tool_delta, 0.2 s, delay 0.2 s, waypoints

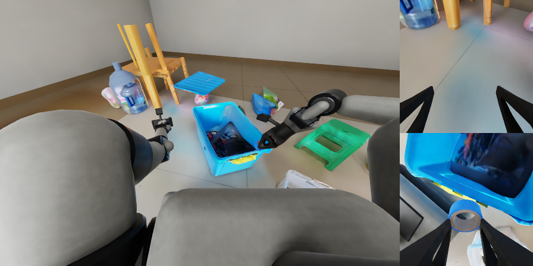R 278 401 313, -37 93 8, 77 25 58, 39. L -283 545 657, -24 47 85, 96 0 27, 89. Base. Camera 751, -1 71 70, 100 1 0

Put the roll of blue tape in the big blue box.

R548468502506509499461 L499501500500500500500 B500500500
